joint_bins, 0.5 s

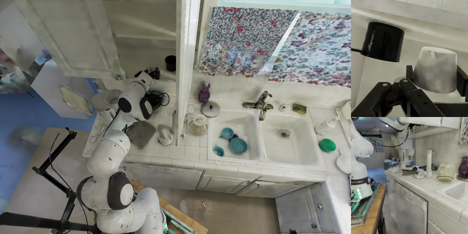R joints -48 -27 72 -119 -2 182 15, 610 379 742, 93 25 -28, -32 92 -24, 54. Camera 5 -142 1517, 45 27 -85, 52 -85 0

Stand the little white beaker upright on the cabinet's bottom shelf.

98 113 151 136 139 131 146 41
